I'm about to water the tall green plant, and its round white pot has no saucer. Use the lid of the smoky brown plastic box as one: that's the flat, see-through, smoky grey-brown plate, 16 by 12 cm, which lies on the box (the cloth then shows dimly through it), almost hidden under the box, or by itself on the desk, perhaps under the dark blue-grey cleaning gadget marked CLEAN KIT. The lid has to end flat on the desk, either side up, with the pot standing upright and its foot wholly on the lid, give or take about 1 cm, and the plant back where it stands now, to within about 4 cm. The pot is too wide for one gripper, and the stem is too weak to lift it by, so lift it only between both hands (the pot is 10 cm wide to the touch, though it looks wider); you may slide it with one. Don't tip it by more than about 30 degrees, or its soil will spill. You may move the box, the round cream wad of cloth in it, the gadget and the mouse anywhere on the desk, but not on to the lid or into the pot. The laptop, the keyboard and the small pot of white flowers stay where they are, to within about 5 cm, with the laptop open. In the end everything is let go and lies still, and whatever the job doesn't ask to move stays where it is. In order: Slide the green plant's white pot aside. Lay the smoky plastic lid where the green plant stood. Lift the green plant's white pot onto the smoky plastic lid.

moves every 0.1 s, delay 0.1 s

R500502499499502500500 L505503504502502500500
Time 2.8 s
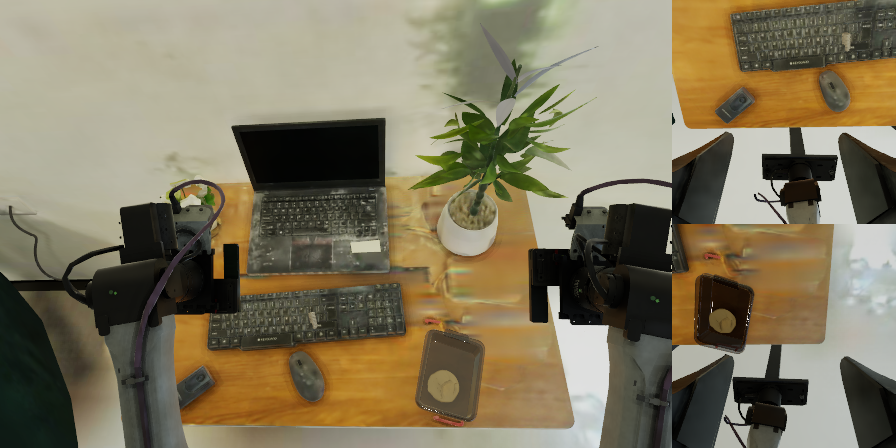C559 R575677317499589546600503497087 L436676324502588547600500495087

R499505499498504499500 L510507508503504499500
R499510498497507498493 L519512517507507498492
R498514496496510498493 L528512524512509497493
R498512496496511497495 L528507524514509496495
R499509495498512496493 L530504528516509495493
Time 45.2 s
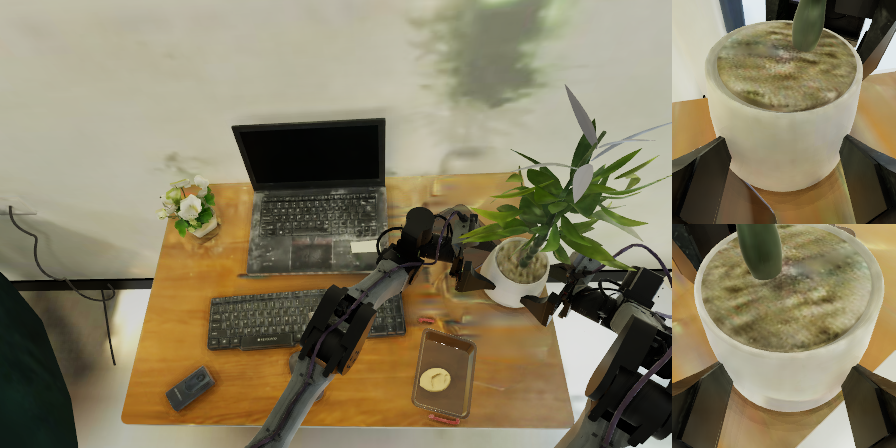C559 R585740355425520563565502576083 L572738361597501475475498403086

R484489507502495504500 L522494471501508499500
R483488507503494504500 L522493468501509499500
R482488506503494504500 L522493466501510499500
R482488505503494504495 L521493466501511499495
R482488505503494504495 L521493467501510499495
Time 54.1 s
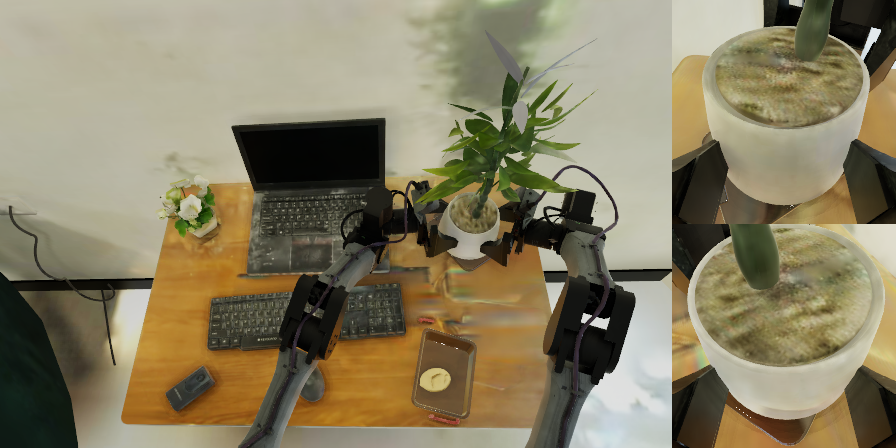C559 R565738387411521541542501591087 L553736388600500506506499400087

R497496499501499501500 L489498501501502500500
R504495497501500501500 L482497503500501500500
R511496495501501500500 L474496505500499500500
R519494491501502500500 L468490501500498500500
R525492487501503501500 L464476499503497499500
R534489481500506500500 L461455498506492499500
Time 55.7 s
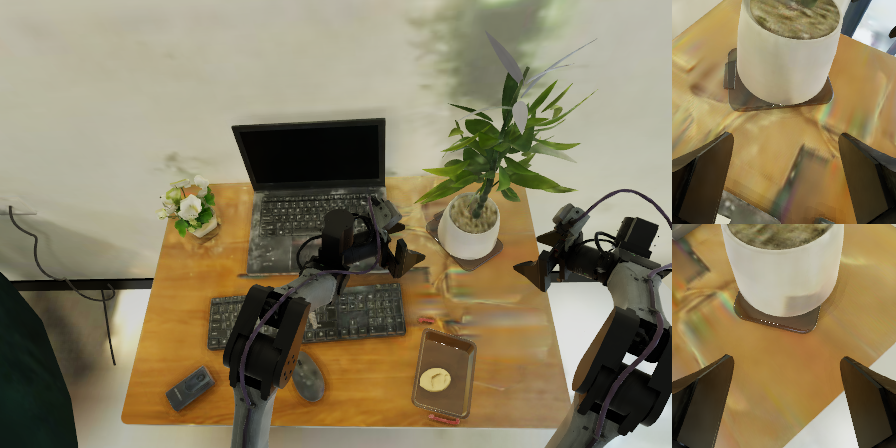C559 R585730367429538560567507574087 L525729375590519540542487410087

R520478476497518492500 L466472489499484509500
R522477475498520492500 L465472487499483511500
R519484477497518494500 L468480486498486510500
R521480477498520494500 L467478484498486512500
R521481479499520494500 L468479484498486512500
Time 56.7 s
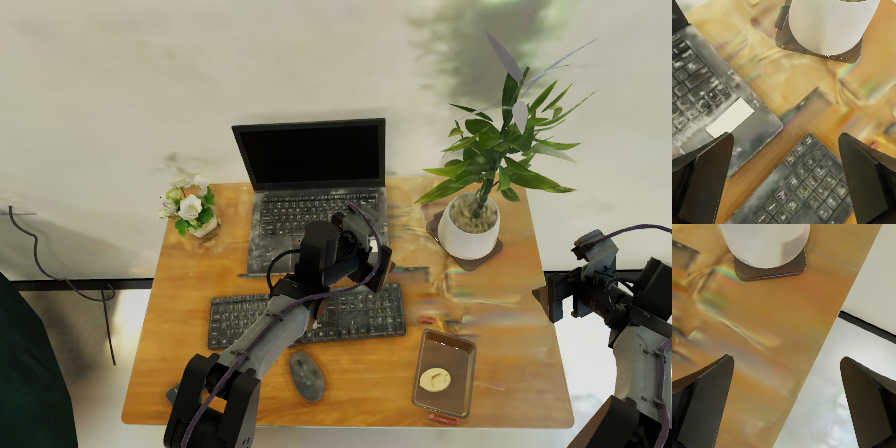C559 R591719346460551577590505544087 L505716363565543563572494431087

R515490493501510497500 L485491487499496507500
R514490496502508497500 L488491489500497505500
R513491496502508497500 L489489490501498505500
R512492496502507497500 L490488491502498504500
R512492496502507496500 L491486491502498504500
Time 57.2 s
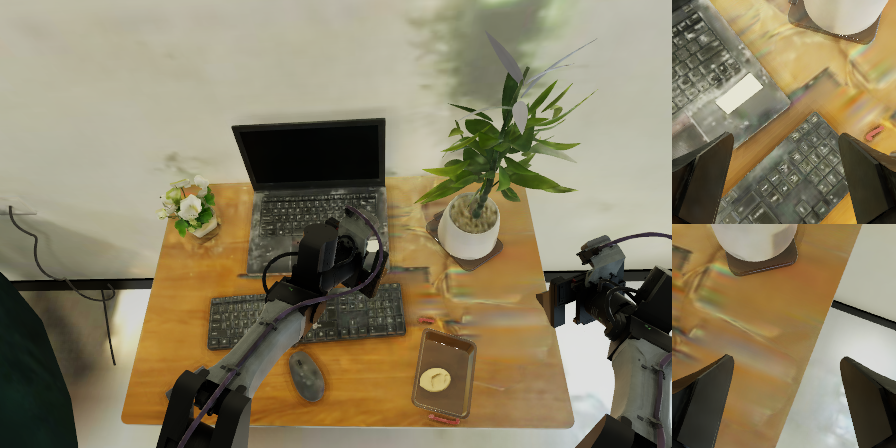C559 R592718342467552579593505536087 L500716359557550565576496436087

R513491497503507496500 L492485491502498504500
R513492499503506497500 L493487493502499503500
R513492501503505497500 L495487496503500502500
R512493502503504497500 L497487498504500501500
R511493502503503497500 L498486498504501500500
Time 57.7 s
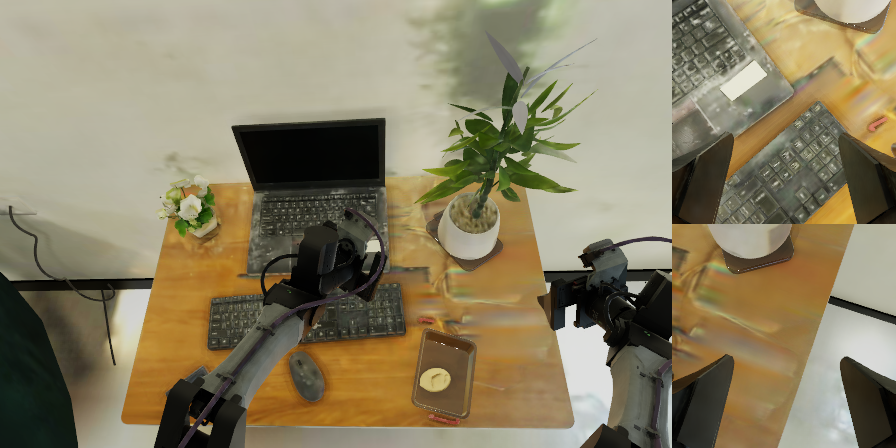C559 R592717340470552580594505532087 L498716357553554566578498438087

R511493502503503496500 L498486498504501500500
R511493502503503496500 L499485498504501499500
R511493502503503496500 L499485498504501499500
R511493502503503497500 L499485498504501499500
R511492502503503497500 L499485498504501499500
R510493502503502497500 L499485498504501499500
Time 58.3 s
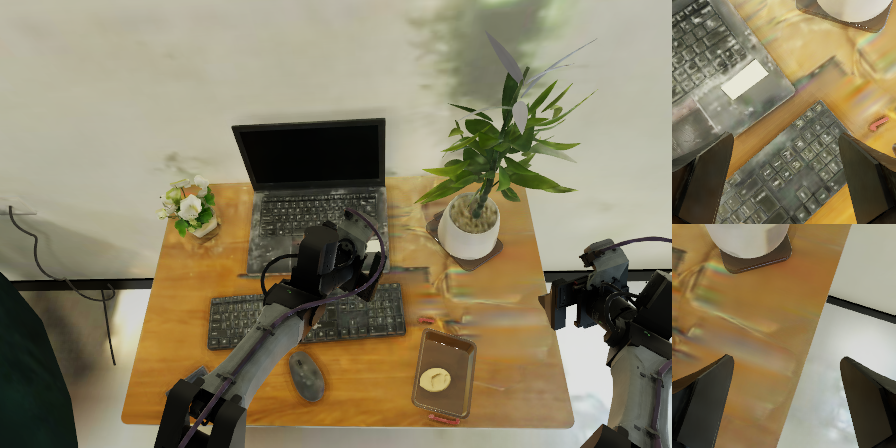C559 R593717340471552580595505531087 L498715357553553566578499438087

R508494502503502497500 L499487499504501500500
R508493503503502497500 L499493499
R507494502503502497500
R507494502502502498500 L500502499
R507495502502502498500 L500503499
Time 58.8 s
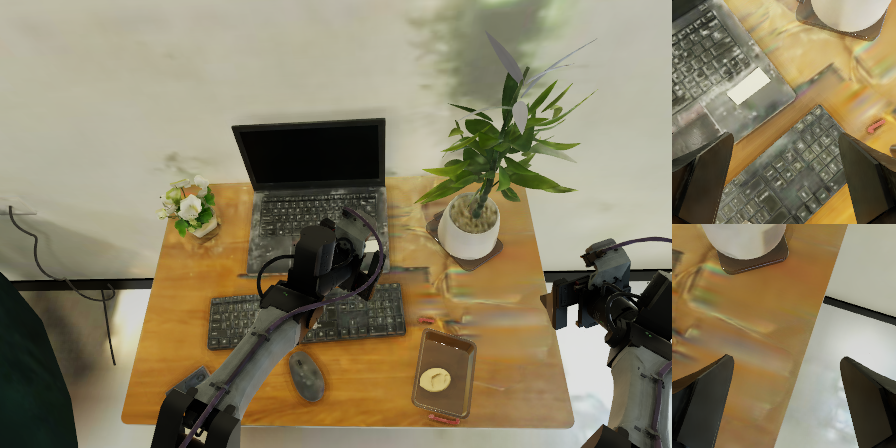C559 R594717341472552580595504531087 L498711357554551567578501437087

R507495502502501498500 L500503499
R507495502502501498500 L500502500
R507495502502501498500 L500502500
R507495502502501498500
R507495502502501498500
R506495502502501498500
R504495503
R503495503
R503495503
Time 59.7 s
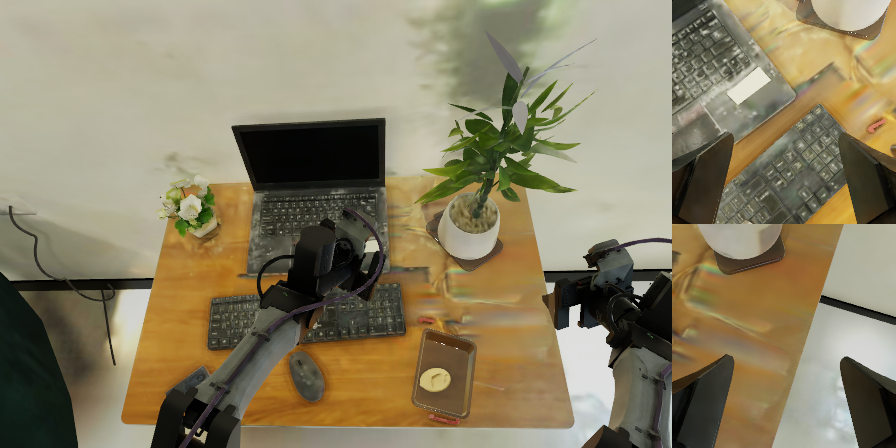C559 R595716340472552581595503530087 L498711357554551567578501437087

R502496502
R502496502
R502496502
R502496502
R502496502
R502496502
R502496502
R502497502
R502497501
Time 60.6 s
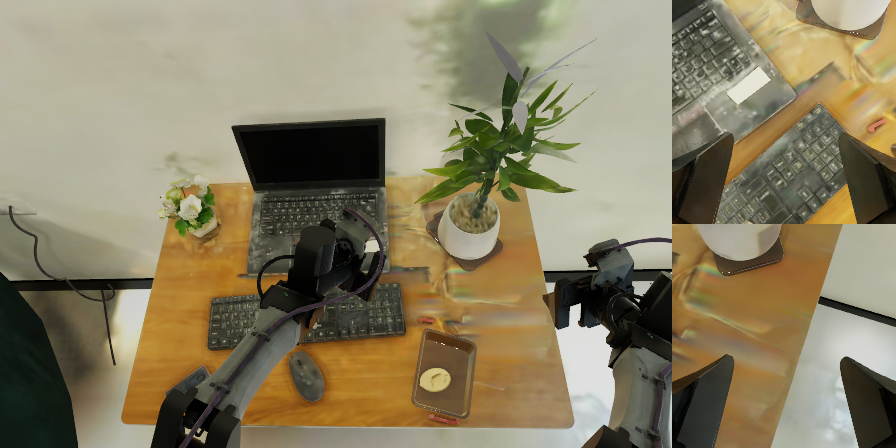C559 R595716341473551581595503530087 L498712357554551567578501437087

R501497501
R501497501
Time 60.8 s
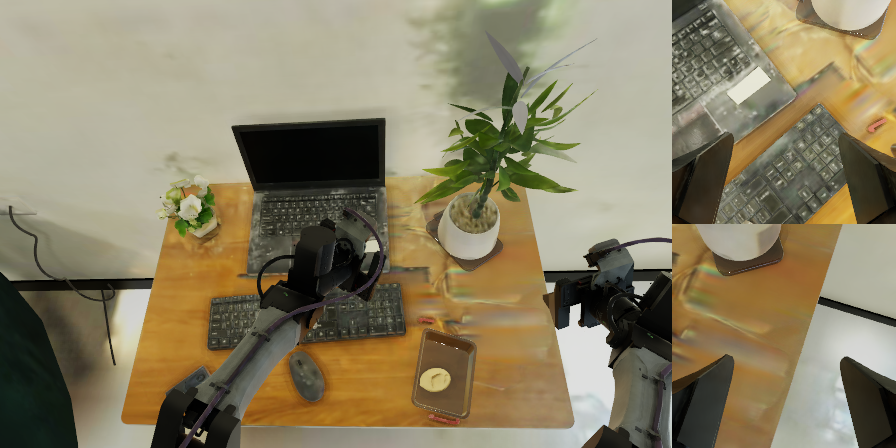C559 R595716341473551581595503530087 L498712357554551567578501437087

done
